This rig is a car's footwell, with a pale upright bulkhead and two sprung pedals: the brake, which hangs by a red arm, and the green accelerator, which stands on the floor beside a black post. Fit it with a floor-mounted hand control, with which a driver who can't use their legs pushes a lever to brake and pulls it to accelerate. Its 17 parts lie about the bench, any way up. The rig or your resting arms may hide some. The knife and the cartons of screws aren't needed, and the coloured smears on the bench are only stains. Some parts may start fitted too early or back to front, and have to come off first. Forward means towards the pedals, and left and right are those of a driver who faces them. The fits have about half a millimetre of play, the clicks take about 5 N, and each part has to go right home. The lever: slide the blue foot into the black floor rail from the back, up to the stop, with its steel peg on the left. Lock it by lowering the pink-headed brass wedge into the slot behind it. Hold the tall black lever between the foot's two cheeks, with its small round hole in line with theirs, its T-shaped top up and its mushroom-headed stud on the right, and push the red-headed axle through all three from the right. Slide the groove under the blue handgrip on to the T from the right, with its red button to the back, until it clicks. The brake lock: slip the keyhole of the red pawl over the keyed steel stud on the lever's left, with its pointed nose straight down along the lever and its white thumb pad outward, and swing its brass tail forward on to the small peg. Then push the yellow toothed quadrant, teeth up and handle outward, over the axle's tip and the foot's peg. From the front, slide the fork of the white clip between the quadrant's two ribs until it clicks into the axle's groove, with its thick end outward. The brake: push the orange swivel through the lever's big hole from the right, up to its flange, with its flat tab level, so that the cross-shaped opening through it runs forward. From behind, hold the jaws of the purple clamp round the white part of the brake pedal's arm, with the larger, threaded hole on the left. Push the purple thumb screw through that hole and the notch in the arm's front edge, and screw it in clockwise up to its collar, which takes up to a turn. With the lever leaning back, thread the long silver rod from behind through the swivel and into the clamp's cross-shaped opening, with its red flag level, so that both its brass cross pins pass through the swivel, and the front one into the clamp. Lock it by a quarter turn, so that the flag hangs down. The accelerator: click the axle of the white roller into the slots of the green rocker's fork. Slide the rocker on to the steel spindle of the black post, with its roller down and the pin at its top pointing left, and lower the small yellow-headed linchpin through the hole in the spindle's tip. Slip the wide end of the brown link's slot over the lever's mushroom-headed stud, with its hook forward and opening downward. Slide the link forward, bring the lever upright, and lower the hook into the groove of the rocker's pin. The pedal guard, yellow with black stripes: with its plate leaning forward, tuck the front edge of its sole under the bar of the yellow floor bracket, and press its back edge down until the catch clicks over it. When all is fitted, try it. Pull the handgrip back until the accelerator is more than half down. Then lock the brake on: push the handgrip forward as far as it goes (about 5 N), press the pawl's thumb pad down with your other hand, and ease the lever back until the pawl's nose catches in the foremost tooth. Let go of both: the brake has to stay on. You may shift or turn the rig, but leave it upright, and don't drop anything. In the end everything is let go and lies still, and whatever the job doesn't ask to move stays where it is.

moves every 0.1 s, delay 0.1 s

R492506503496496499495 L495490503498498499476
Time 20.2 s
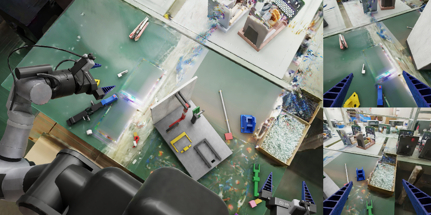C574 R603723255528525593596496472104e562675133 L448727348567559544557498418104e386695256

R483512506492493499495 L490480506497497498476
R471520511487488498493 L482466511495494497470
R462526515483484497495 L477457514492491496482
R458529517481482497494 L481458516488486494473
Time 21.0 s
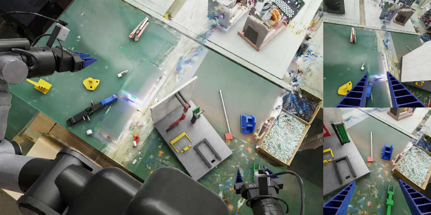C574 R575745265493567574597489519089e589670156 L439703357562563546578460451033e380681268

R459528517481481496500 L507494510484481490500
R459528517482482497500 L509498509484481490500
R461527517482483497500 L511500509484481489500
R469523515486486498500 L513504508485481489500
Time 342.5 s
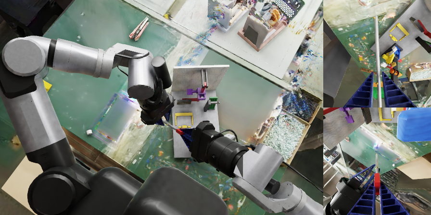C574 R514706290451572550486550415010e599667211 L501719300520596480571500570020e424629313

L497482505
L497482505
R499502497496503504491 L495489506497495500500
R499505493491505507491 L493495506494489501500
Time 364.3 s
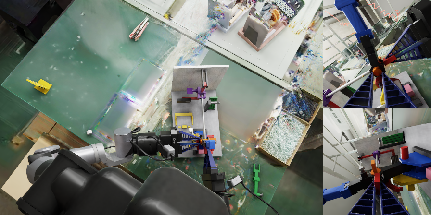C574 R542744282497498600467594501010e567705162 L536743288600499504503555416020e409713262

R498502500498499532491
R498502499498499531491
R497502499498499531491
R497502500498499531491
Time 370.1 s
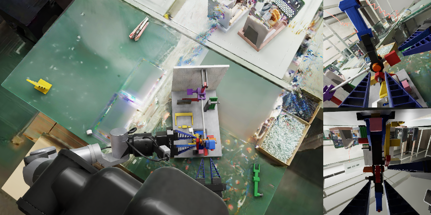C574 R540745272497498600400499497028e572703164 L530743287600499503503555416031e405711262

R507492497497499501507 L481497506501502502500
R515484495493498502507 L481493513502505504500
R529475491488497502509 L475486522505508505500
R537471487484497503506 L468483527507510507500
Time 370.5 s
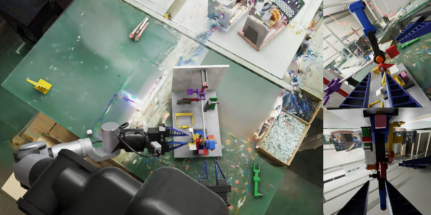C574 R547741270494509599400496494037e579692160 L521741292600504497495557418031e398703269

R544475485480497503509 L463482531508512508500
R545481484477497502507 L463480531507513508500
R548494483475499501508 L462482534507512509500
R547505483475500500505 L462482534508512509500
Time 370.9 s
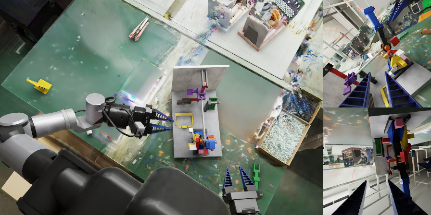C574 R567736261491542590401489495048e593663157 L505734305596517480473563427031e391686285

R545517484476502498500 L463483532508511508500e497466521
R544524485477503496500 L464483532507510508500e501472517
R539531486479504496500 L470487527506509507500
R538533489481505495500 L476489523505507506500
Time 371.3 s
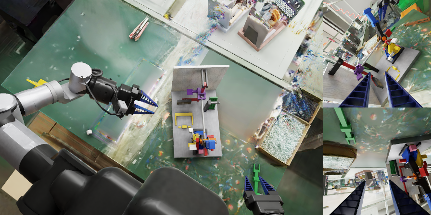C574 R586746254497571571400492503050e597647162 L491727317589530467455566439031e390673293

R528533491485505496500 L482492516503505504500
R525533494487504496500 L486494513503504503500
R518528498491503498500 L489496510502503503500
R511520502495502498500 L491497509502502503500
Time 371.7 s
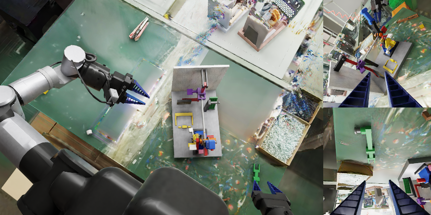C574 R595759251503582557401497510050e599649166 L485724322586536462449566445031e392669297

R506514503497501498500 L495499505
R504510504 L499499502
R503505503
hold
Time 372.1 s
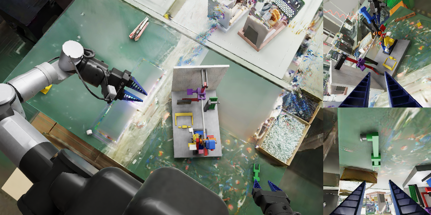C574 R597763252506583555401499511050e600653170 L484724323585537462447566446031e392668298

hold
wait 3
R500509506
R501518511
R502521513
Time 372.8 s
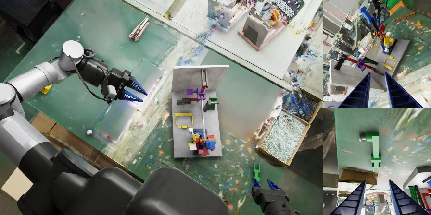C574 R596767254505583555401499510050e601656172 L484724323585537462447566446031e392668298

R503520513
R502512508
R502511506e502506513
R503512507e502507515
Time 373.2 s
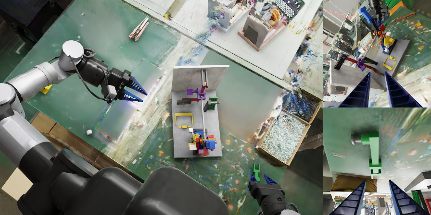C574 R597773258505583555401499511050e601663176 L484724323585537462447566446031e392668298

R501512507
R502506504
R501505503
R501506504
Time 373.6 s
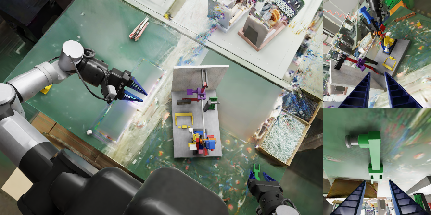C574 R598777260505583555401499511050e601666180 L484724323585537462447566446031e392668298

R500506504
R501505504
R501505504
R501505504
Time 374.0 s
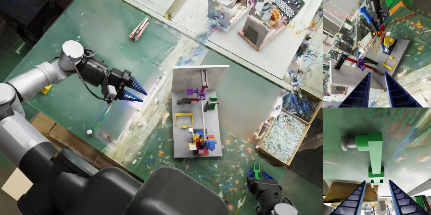C574 R598779262505583555401499511050e601668182 L484724323585537462447566446031e392668298

R501505503e501502508
R501503502500501500460e501499507
R501501500499500499460
R500500500500500500464
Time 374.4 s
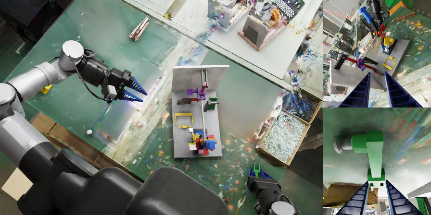C574 R598781263506584555401499511025e601668184 L484724323585537462447566446031e392668298

R500499500500500500476
R500500500500501500476
R500500500500500500476
hold
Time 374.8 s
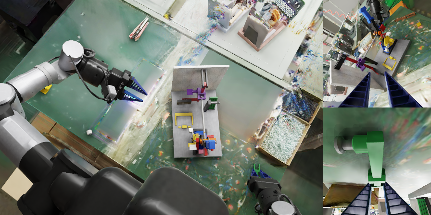C574 R598781263506584555401500511025e601668184 L484724323585537462447566446031e392668298

hold
hold
hold
R500488500 L489507498501501503500
R499476500 L479513496501502506500
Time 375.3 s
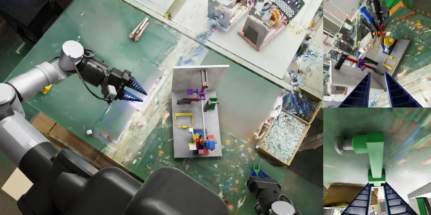C574 R598779263505584554401499511025e602666183 L482724323584539462446565447031e392666297

R498465505504490497490 L464522492501504510506
R495461507506481495490 L454527490502505513506
R496465508507478493490 L449530490503504514506
R495470509509475493490 L448530489503505514500
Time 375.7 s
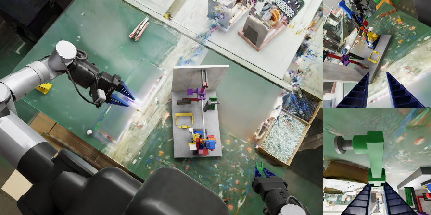C574 R596764265497579561401506488025e602660177 L465735320573554459432557454037e390662296

R496474508509475493490 L447531488502505514500
R501474507509476492490 L448530489502505514500
R499473509509476492490 L447530489502505515500
R499473510509476493490 L448529489502505515500
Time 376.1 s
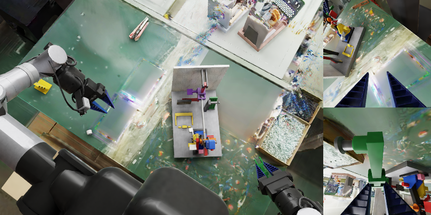C574 R593754268481573566415521452025e599663170 L443747316557570456418543462039e388658295

R498473510509476493490 L448529489502505514500
R498473510509476493490 L449529489503505514500
R498473510509476493490 L457525491502504512500
R499473511510476493490 L465521491501503509500
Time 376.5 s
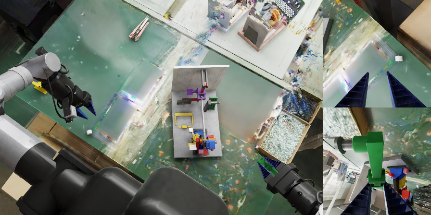C574 R591743271463567564441536428025e599666172 L423759313538581456408527470039e387657294

R499477509508480493490e501511516 L476519492501502506500
R499481508506484495490 L484517492501502505500
R499485507505487496490 L492514493500501503500
R501488506504491497490 L496511493
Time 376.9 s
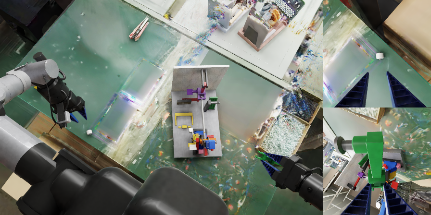C574 R590735274452565559465547419025e600669177 L415766310530585457406520473039e387658293

R500491504503493498490 L498507496
R500494503502495498490 L500502498
R500496503501497499490 L500501499
R500498502
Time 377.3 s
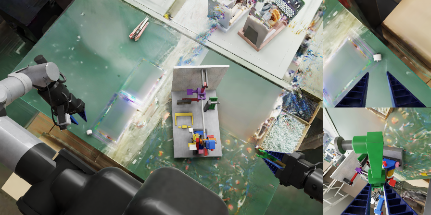C574 R590733275449565557472550418025e601669181 L415767310531585457406520473039e386659293

hold
hold
hold
L504509493500498501500
L507516488501495501500
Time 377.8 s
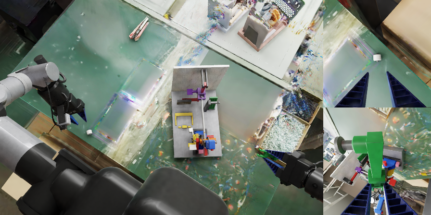C574 R590733275449565557472550418025e601670181 L415769310530585458406519472039e386660292

L505512489500496500500
L504510491499497500500
L505511493500496500500
L504511491500496500500
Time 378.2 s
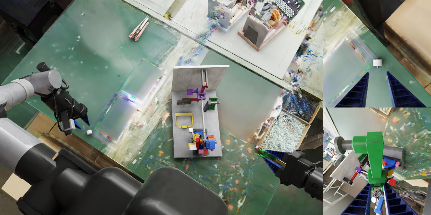C574 R590733275449565557472550418025e601670181 L417774306533585460408519467039e386661291

L502506494
L503505496
L504507497
L503507496
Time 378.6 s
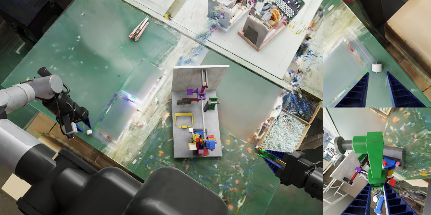C574 R590733275449565557472550418025e601670181 L418777303533585460408519465039e385663290

L503505498
L502503499
L502503499
L502504499
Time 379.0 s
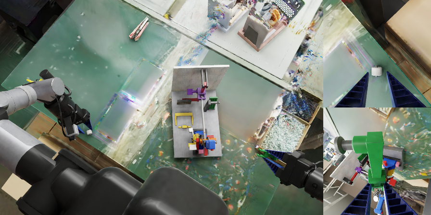C574 R590733275449565557472550418025e601670181 L418778303533585460408519465039e385664290

L503504499
L502503500
L501502500500500500461
L501501500500500500461
